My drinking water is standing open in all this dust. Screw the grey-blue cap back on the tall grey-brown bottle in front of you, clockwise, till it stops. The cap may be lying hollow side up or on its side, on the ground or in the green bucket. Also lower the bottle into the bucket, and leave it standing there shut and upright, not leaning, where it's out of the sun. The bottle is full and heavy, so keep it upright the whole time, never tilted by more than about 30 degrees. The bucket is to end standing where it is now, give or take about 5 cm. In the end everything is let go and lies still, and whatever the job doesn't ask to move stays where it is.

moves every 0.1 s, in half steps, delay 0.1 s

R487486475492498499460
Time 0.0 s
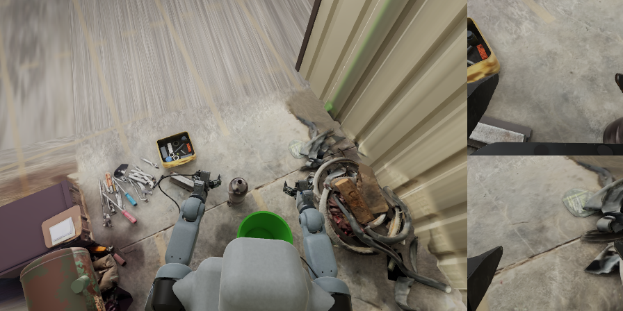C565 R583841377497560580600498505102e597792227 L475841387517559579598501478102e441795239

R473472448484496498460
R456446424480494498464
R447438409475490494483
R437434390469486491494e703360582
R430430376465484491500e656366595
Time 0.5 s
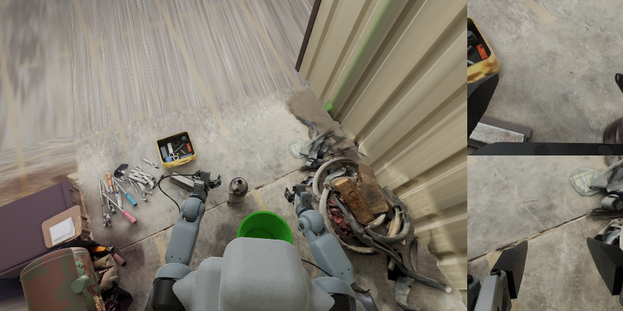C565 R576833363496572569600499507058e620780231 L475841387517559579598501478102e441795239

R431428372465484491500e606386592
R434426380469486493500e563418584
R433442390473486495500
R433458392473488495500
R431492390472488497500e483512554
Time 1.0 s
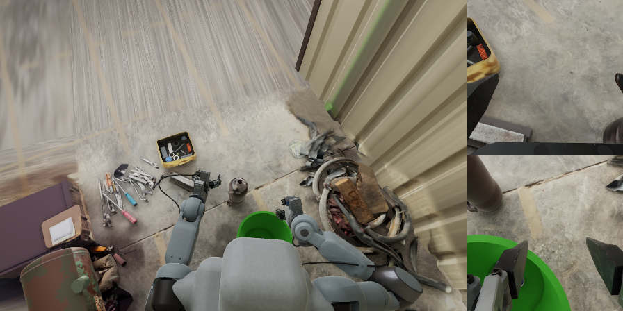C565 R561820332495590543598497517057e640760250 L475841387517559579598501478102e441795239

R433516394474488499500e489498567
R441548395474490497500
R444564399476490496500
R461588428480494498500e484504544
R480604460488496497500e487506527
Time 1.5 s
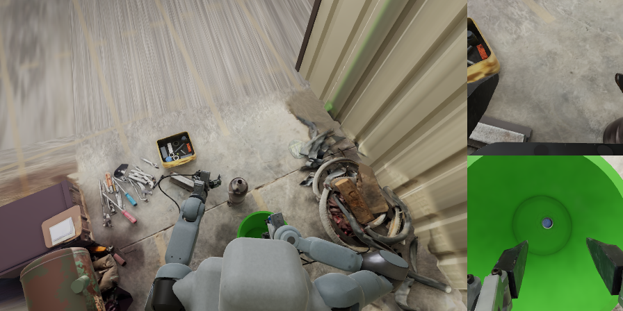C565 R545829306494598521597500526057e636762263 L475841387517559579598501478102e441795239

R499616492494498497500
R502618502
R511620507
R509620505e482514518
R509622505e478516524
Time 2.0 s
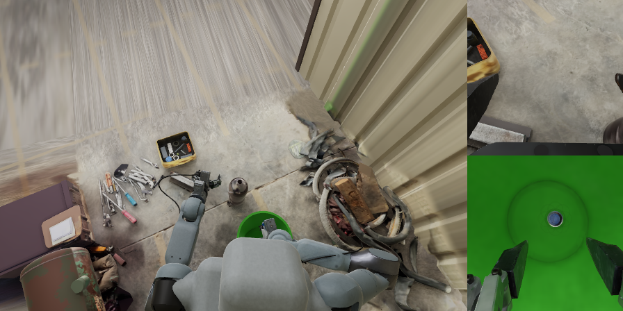C565 R543857305494598517596501527057e633765265 L475841387517559579598501478102e441795239

R511618513
R511604509
R509592505
R506552501
R506520497
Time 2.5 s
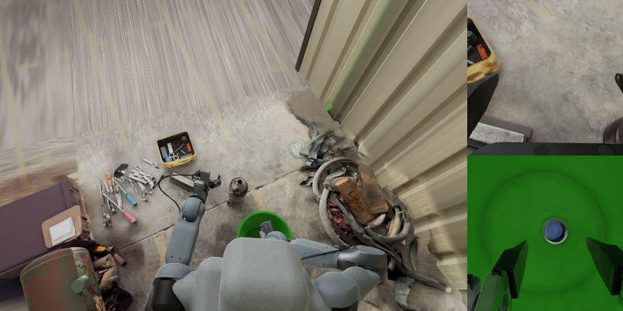C565 R544881307495598516596501527057e627770268 L475841387517559579598501478102e441795239

hold
hold
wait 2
R498512502
R496524504
R498536504
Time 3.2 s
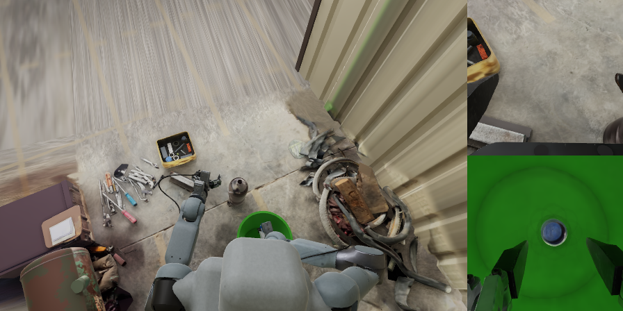C565 R544884307495599516596501527057e626771269 L475841387517559579598501478102e441795239

R498544504
R500540504
R502532504e486504519
R502518504500502498460e492498519
R502508504502500498460
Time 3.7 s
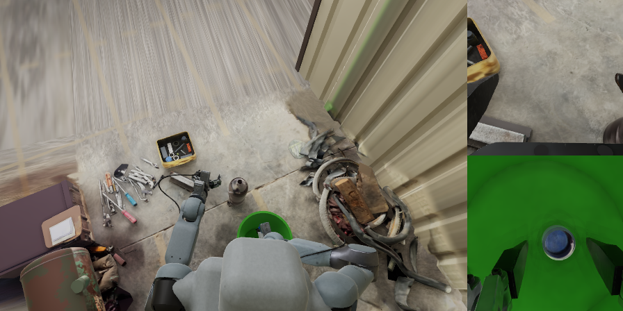C565 R543893308495599516596501527052e622774270 L475841387517559579598501478102e441795239

R500502502502500500460
R500502500500500500470
R500500500500500500470
R500500500500500500470
R502466496
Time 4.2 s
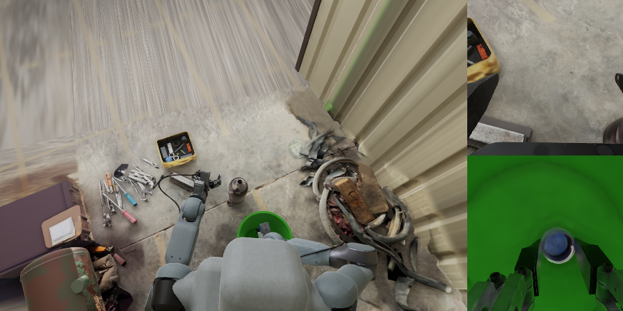C565 R543893309495598517596500527032e622773271 L475841387517559579598501478102e441795239

R501432492
R495394492
R491374493 Le469492509
R489362491 Le461490510
R489360491
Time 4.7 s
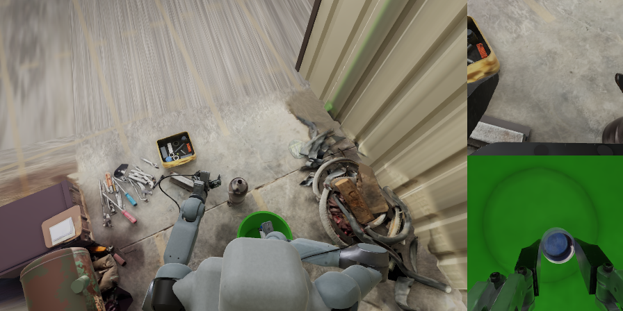C565 R545873306497599516597499526032e629767270 L475841387517559579598500479102e439794239

R489360489 L504500500
R491362491
R491362491e523450532 L500482480506508495460e443478488
R491360493e520444542 L502464462509518491460e416462468
R479370512496496520490 L498454438513526491465
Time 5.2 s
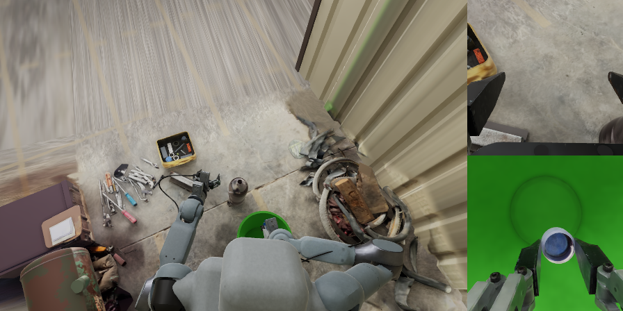C565 R544840302496599515597500526032e636756272 L476838385522556580597499474082e432791238

R465380528490494539490 L503442429517530486484
R466408560487496550490 L500440424517530486494
R456438567483496556490e543426468 L502438423517530486500
R463462576481500556490e529432489 L508442423517532486500
R467470574479498556490 L513444424517532486500
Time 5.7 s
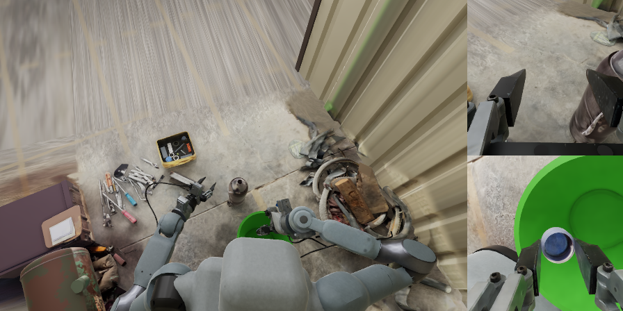C565 R532816309455589500586543528032e646738271 L478822368550539577585494448057e413778225

R469476569477498556490 L521446426519532486500
R471476571477496556490 L527448427519532484500
R467476576476496559490e458444603 L535456430517532484500
R467476578474496561490e440480608 L542462436517530486500
R468478582474496563490e426516608 L552464441517530484500
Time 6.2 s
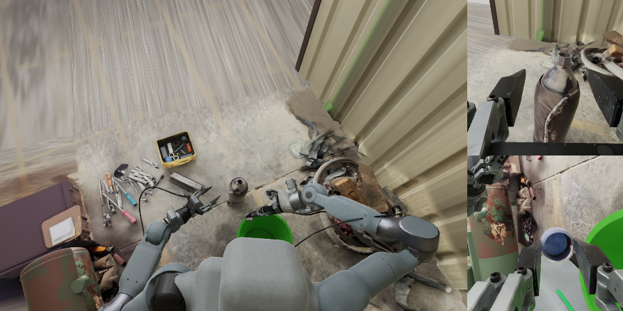C565 R519807323417553483550585518032e642724286 L487808349576517563564496423057e405768219

R466480582476496563490e410548603 L562468440515530484500
R465484576478498558490e400568590 L556474452513526487500
R467490570479498552490 L548474459513524487500
R486504544488500525490 L526486479505512491500
R500512522 L506498497
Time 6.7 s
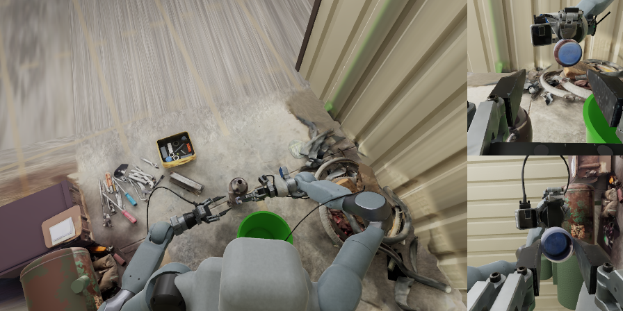C565 R509799338404501473501600501032e622735307 L500800335590501543543501410057e405770222

R505502510 L498498504
L498498504
hold
L498498502
hold
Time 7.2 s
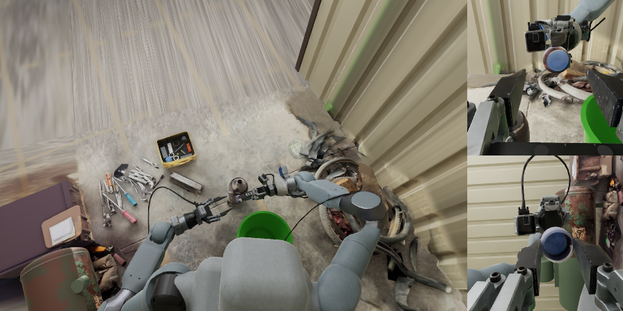C565 R509800340404500474500600500032e620737308 L501800335590500543543500410057e405770222

hold
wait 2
L513500505
L525500510
Re488480517 L540496516
Re482474522 L546494520
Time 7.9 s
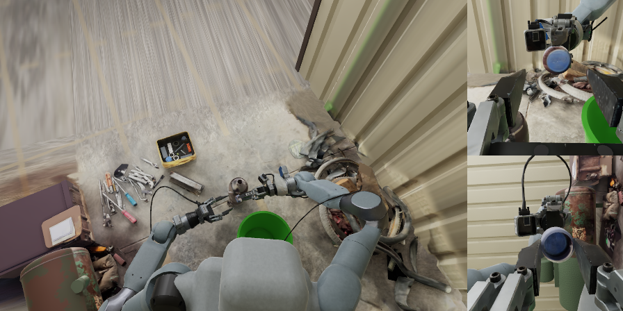C565 R509800340403500474500600500032e620736308 L504801337590500543543499410057e406772223

R502504496 L542492516
L533494511
L519496506502500500460
Re480476522 L510496503502500500460
Re478474524 L504496504502500500460
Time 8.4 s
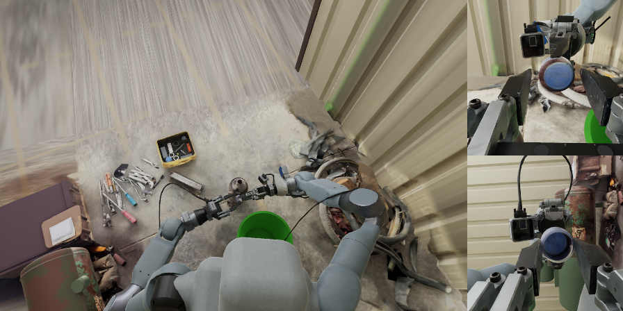C565 R510800340403500474500600500032e619734310 L511800340590500543543500410039e410776226

L504496502500502500469
L504498500500502500469
L504498498500500500469
R500502498500500500526e481484516 L504498500
R498500498500500500526e480482518 L504496500
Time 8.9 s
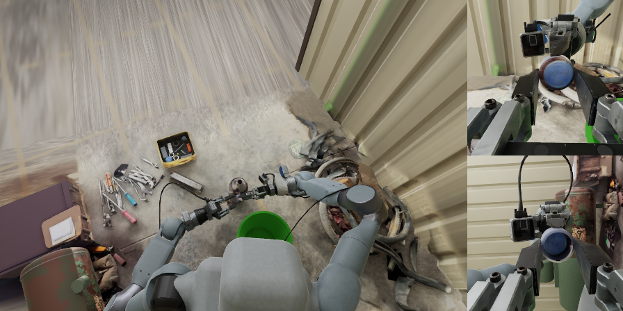C565 R510800340403500474500600500033e617731312 L511800340590500543543500410032e409776226

R520500504500498500523 L487496495498500504490
R548498515500500502507 L467502491493498509490
R567514532518508496500 L471510507478488524490
R574524539536514494500 L486516521464482540490
R552528539554516495500 L503500526464484542490
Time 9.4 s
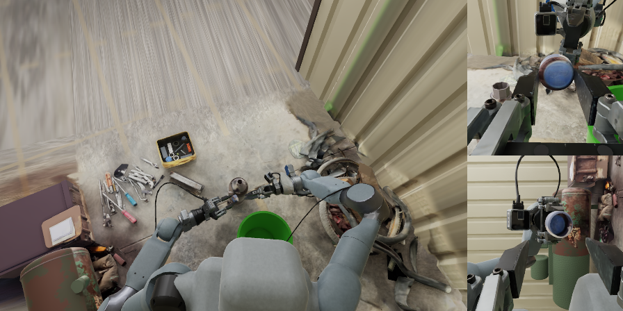C565 R518802342403503475501600509056e618729312 L507803341586518547549494413032e405772227

R526532536562518494500 L509496529464486542490
R507526527564518494500e544500461 L511494531464486542490
R504526524562518494500e544508457 L513494533466484544490
R500522522562518498500 L513494535466484542490e382324791
R500526520562516498500 L491526531455482557490e418272832
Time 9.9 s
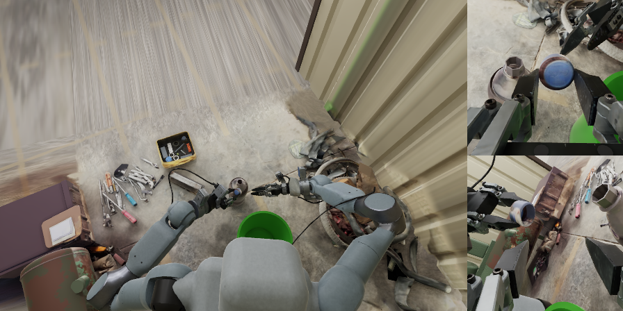C565 R524811351402519498514579560056e628729303 L511803348568558545563484424032e399768249

R502528518562518496500 L467542535447478570490e488262831
R504530518562518494500 L440554546440472582490e548238827
R504530516560516494500 L417560556435466597490e601228812
R504534516560516494500e505550473 L402556568432464607490e653210792
R503538514560516494500e503564468 L391544581433466613490e707176763
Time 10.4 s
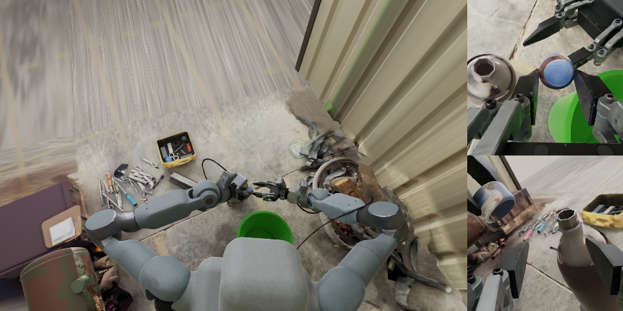C565 R525819358405519525529531591056e632734297 L523806349553581526570475433032e400740298

R506532522562520498500 L387528594437466615490e793104716
R503518514534512499500 L387504600461470594490e745166641
R507508505506506503500 L383478618489472571490e671254565
R502496504 L411464615510478539490e579366510
R498500496 L463484552507492511490e512468497
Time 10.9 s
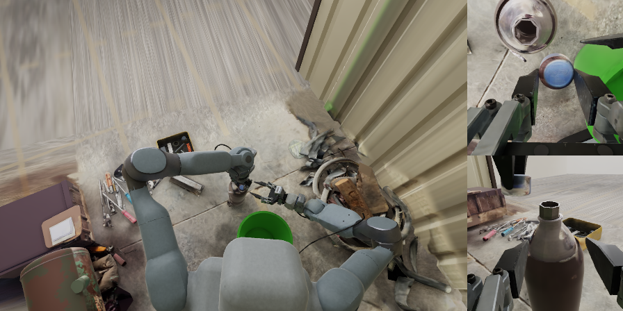C565 R527825361409511539539499592056e633747289 L512812358503600498586497449032e436694332

R495500494 L492506501
R495498494 Le494506501
R498500496 Le492510499
Le492510499
Le492510499
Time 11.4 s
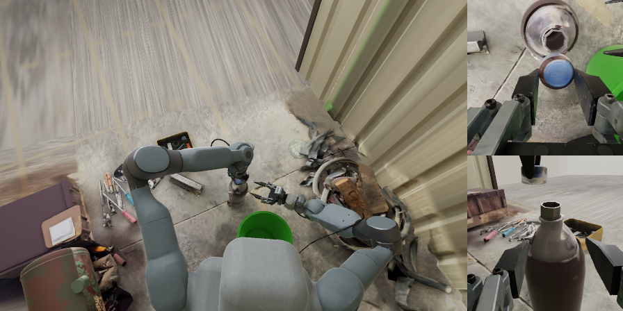C565 R526825361408510539539500592056e633747289 L509811361500600500587500451032e438689331

Le492510499
Le492510499
R480502506 L502504504
R463504514 L507508507
R442506520e476538500 L507514513
R434508527e472548497 L508518517498500502490
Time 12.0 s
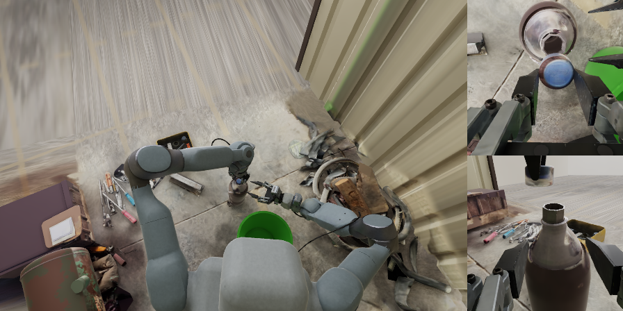C565 R521825362408510538538500592056e630749291 L511812362500600500587500451032e440689332

R442504526 L504518516e549480507
R454504521 L500510520
R479504514500500498460e489526489 L497506512
R492504505500500498460e498526478 L498504504
R503500506498502500460 L496502500
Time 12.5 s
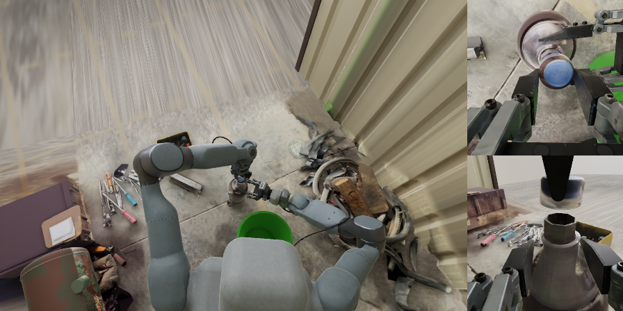C565 R509826367408511537538499593042e625757291 L512815365500600499587500451032e447686333

R502504500498502500464
R502504498500500500465
R502504498500500500465
R502504498
hold
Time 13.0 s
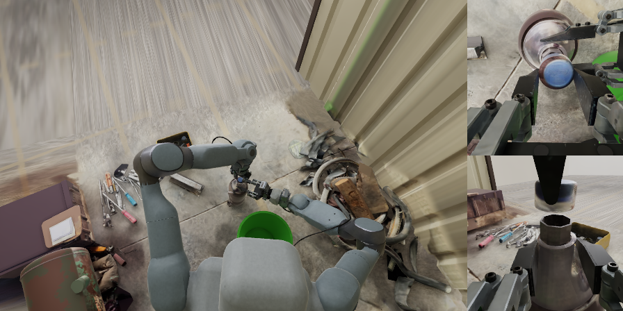C565 R510826367408510538538500592037e625758289 L512815365499600499587500451032e447686333

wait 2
L500506502
L500514502
L500520502
L498520500
L500518500
L500516500
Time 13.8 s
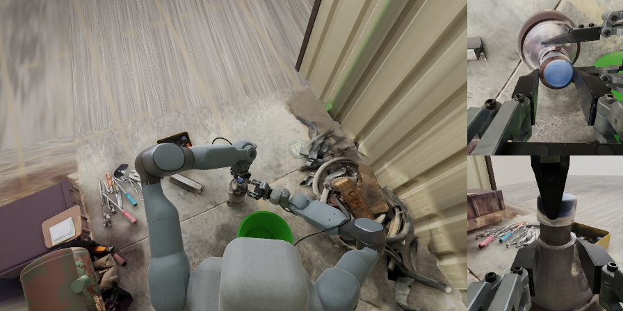C565 R510826367408510538538500592036e625758289 L512818365499600499587500451032e448688334

L500514500
L500514500
L502512502
L502514502
L500512500500526502490
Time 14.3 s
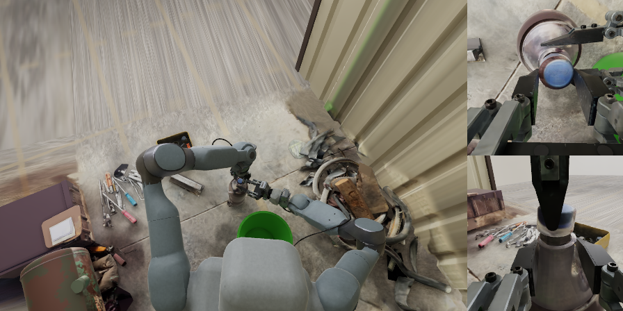C565 R510826367408510538539500592036e625758289 L512820365499600499587500450032e449688334

L496512500498554500490
R496500496 L490510499498564502490
R494500497 L488508499498566502490
R494500497 L490508499498564502490
R496500496 L490508501498562500490
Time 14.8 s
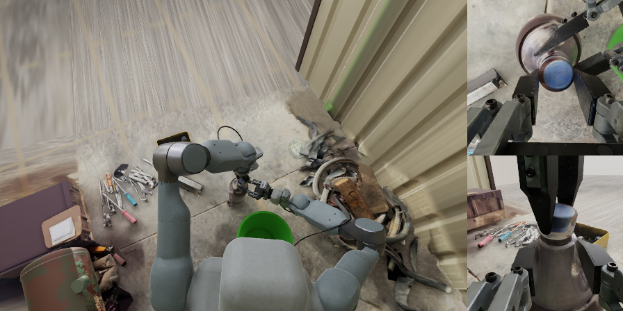C565 R510826367408510539539499592036e625758289 L513821366499600499552500414031e464678332

R498500496 L492508501498562500490
R498502498 L492508503500562500490
L492508503500562500490
L492506503500562500490
L492506505500564500490e483516508
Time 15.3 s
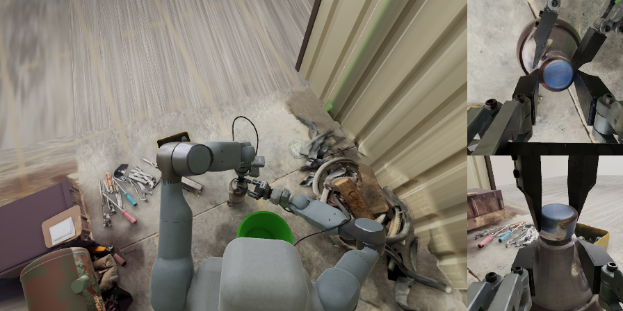C565 R510826367408510538539499592036e625758289 L512821366499600498495498400031e466677331

L492508505500564502490e467524511
L496508504500560500490
L499508506500562498490
L499508506500564498490e479520508
L499508506500562500490e465530511
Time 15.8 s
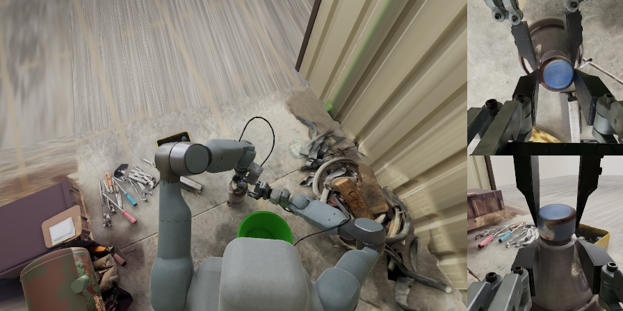C565 R510826367408510538539500592036e625758289 L512822366498600498439498421031e465678332

L501506506500532498490
L501502506502506498490
L501502506
L501502508
L501502508
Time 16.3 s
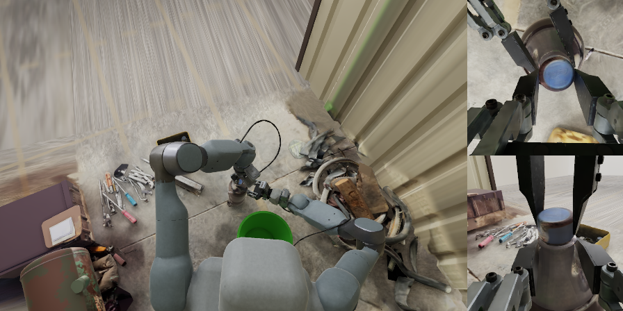C565 R509826367408510538538500592036e625758289 L512822366498600498424498435031e460681333

L501502506
L501502506
L501502508
L501502508
L501502506
L501502506
L501502508
L501502508
L501502508500520500490
L503500508500540500490
L503500508502544500490e475522507
L503498508502544498490e459530508
L505498508500524496490
L505498508
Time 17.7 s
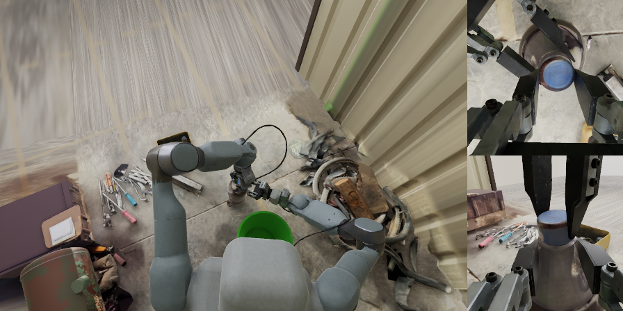C565 R509826367408510538538500592036e625758289 L511822366498600498407497464031e457684334

L505498508
L503498508
L503498508
L503498508
L503498508
L503498508
L503498506
L503498506
L503498506
L503498506
L503498506
L503498506
L503498506
L503498506
L503498506
L503498506
L503500506502536500490
L505500506500572498490
R502502496 L504500504500582498490e476522504
R500502496 L504500504500582498490e464534506
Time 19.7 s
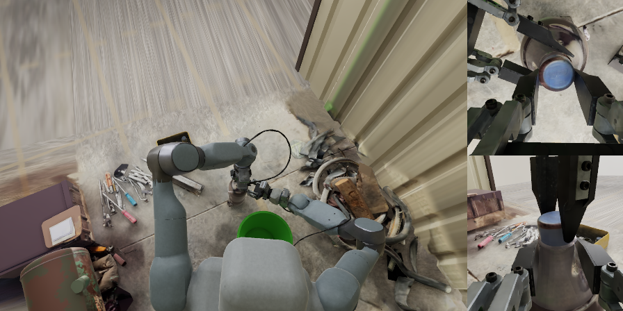C565 R510826368408510539539500592036e625758289 L512823366498600498400498500031e457685334

R499502494 L504500502500546498490
R499502494 L504498500500510500490
R499502494
R497502494
R497502494
R499502494
R499502494
R497502494
R497502494
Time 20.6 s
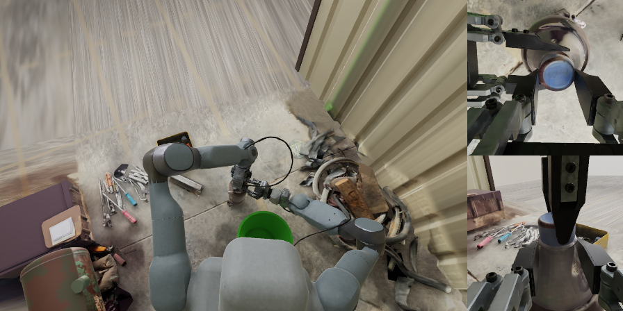C565 R510826368408510539539500592036e625758289 L512823366498600499404498527031e454688334

R497502494
R499502494
R499502494
R497502494
R497502494 L502500500500536498490
R497502494 L502502500498572498490
R497504494 L504502498498582498490
R497504494 L504502496498582498490
R495502492 L500500496498546500490
R493502491 L495500494498514502490
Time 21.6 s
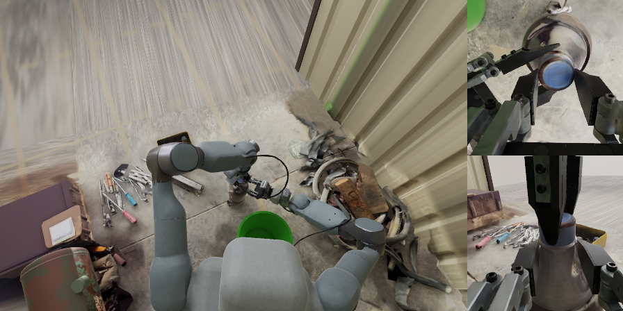C565 R511826368409510540540500592036e625758289 L513823367499600499435500576032e457685334

R493502491 L497500494
R495502490 L498500496
R495502492 L498500496
R495504492 L498502496
R495504492 L498502496
R495502492 L498500496
R495502492 L498500496
R495504492
R495504492
R495502492
R495502494
R495504494
R495504494
R495504494
R495504494
R495504494
R495502494
R495504494
R497504494
R497504494 L500500500500500500515
R495502494 L500500500500500500515
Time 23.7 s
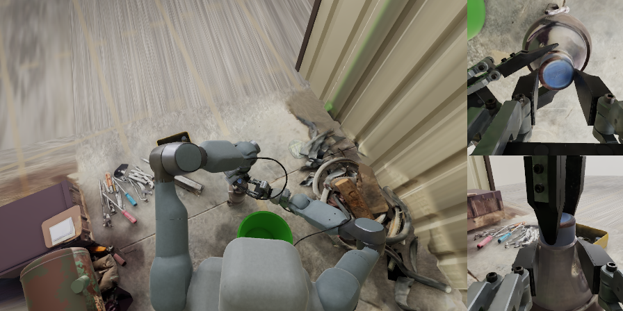C565 R510826368408510539539499592035e625758289 L513823366498600499438500578032e460683333

R495502494 L500480500500500500514
R498504496e500518480 L494466499500500502505
R498502498498500500514e502520476 L472448503
R502502500498502500514 L448444503
R504488502500502498512 L404464507
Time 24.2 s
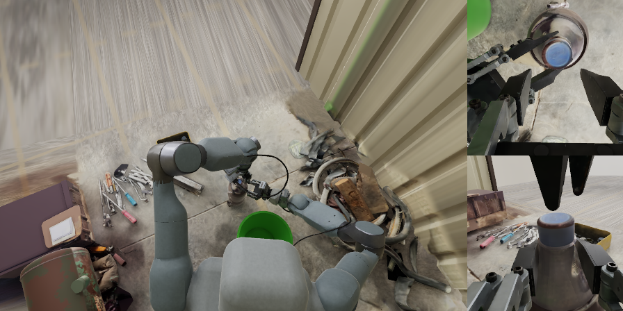C565 R509826367408510538538500593040e625760287 L512814366499600499438501578046e459676330

R505468506 L376486508
R503456508e516500480 L362498504
R499454512e512506479 L368498503e453466470
R502464516503502506460 L372496505e471462469
R501474514502502504460 L366494505
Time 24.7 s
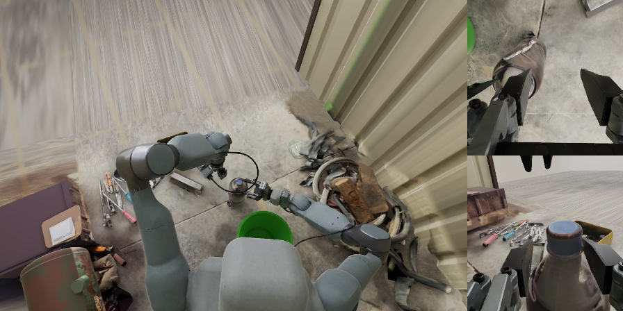C565 R509823365408513537538501593043e628760284 L484809369500600499438501579046e444667324

R501482512504502504463 L388498503
R501482514504502504468 L410500501e494480484
R501482514504502502468 L452502499e527476493
R501482514502502502468e499512486 L470502501
R501466512e506508481 L490504499
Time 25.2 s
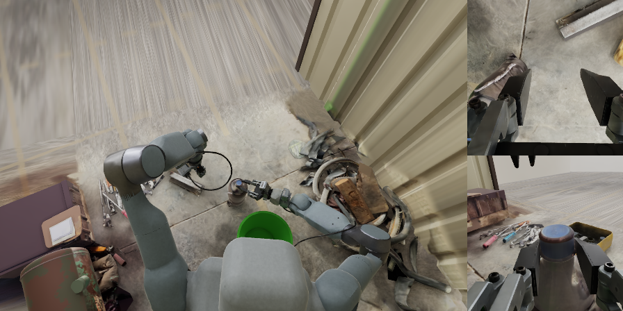C565 R509822365408512537538501593033e628760283 L464807370499600499438500578046e441662319

R501452512 L490504499e524492502
R497418508 L492504499e528490503
R493386509507500505490 L488502501
R491348511509500509490 L492502499
R491336507507498507490 L496502500
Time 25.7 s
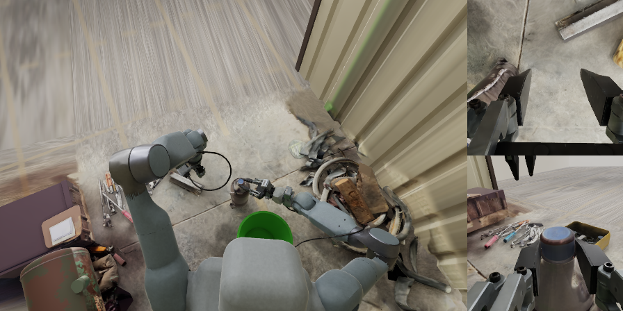C565 R512813365409515538539502592032e633756279 L464807370498600499438500578046e444661319

R492326499507496507490
R493322491509496507490e537458470 Le520494502
R496322482509496507490e535462464 Le518494500
R500322480509496507490
R509330465509494507490
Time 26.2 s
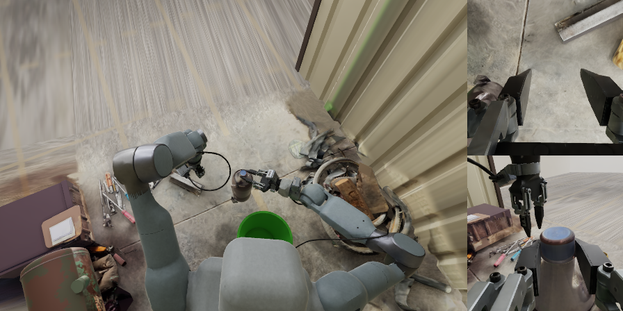C565 R513781362408515537538502593032e643744272 L463808370498600499438500578046e446660319

R515338448509492505490
R528374421507492505490
R538402398509494505490
R545442381506494503490
R546462373504492504490
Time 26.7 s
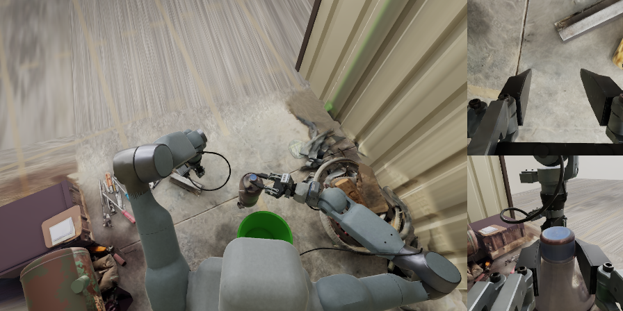C565 R522756345407513534534501594032e653726255 L463808370498600499438500578046e446660319

R548476375504494504490
R548480377504494504490
R541484389502494502490
R537486402502494502490
R526486421502496504490
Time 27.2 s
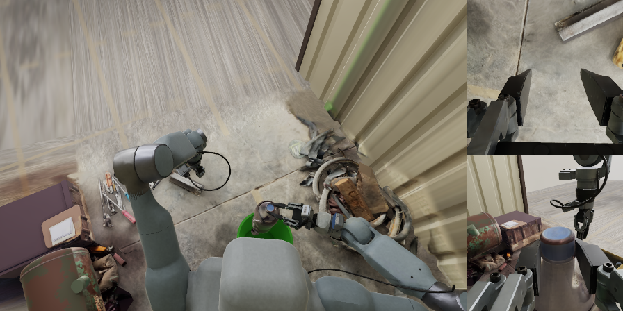C565 R536754316405513530530501595032e654703229 L463808370498600499438500578046e446660319

R520486438e481432468
R507486467e489458489
R495486488
R492484499504496502490
R492482499506496501490
